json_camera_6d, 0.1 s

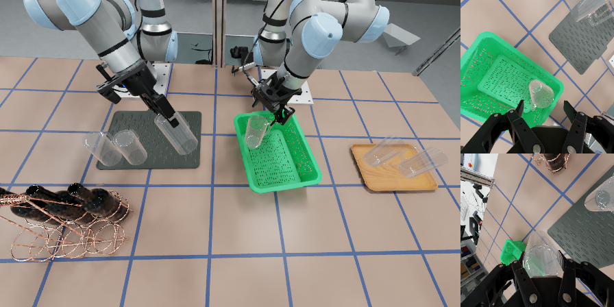R -181 -94 582, 37 66 65, -63 -34 70, 72. L 113 -132 667, -24 37 90, -66 -74 13, 87. Camera 710, 6 -50 -86
{"right": {"position": [-0.181, -0.094, 0.582], "rotation": [-0.680, 0.671, -0.296, -0.634, -0.336, 0.696], "gripper": 0.072}, "left": {"position": [0.113, -0.132, 0.667], "rotation": [-0.715, 0.556, -0.424, -0.657, -0.743, 0.133], "gripper": 0.087}}

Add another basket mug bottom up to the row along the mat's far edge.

{"right": {"position": [-0.252, -0.067, 0.643], "rotation": [-0.628, 0.666, -0.403, -0.777, -0.517, 0.358], "gripper": 0.031}, "left": {"position": [0.108, -0.134, 0.712], "rotation": [-0.757, 0.542, -0.365, -0.650, -0.676, 0.346], "gripper": 0.088}}
